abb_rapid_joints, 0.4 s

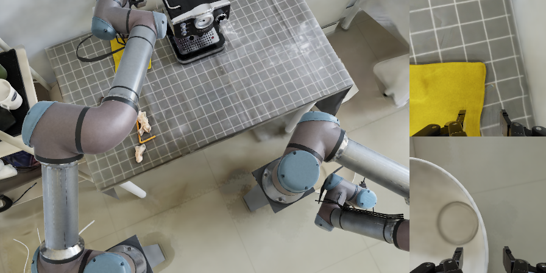R joints -56 2 117 -203 -82 -221, -154 -613 273, 17 -4 -98, -95 26 -18, 55. L joints 54 -36 52 -110 -88 73, 760 -71 778, 6 -1 -100, 95 -30 6, 48. Camera -28 20 1983, 23 -12 -96, -47 -88 0
T_ROB_R: MoveAbsJ [-55.9,1.9,117.3,-203.0,-82.1,-220.6], vmax, fine, tool0;
T_ROB_R: g_MoveTo 54.9;
T_ROB_L: MoveAbsJ [54.2,-35.5,52.3,-110.0,-88.4,72.6], vmax, fine, tool0;
T_ROB_L: g_MoveTo 47.6;

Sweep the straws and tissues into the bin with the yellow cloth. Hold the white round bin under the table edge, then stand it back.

T_ROB_R: MoveAbsJ [-55.2,5.3,113.9,-203.1,-82.0,-219.9], vmax, fine, tool0;
T_ROB_R: g_MoveTo 54.6;
T_ROB_L: MoveAbsJ [54.4,-34.4,53.2,-112.0,-88.5,72.7], vmax, fine, tool0;
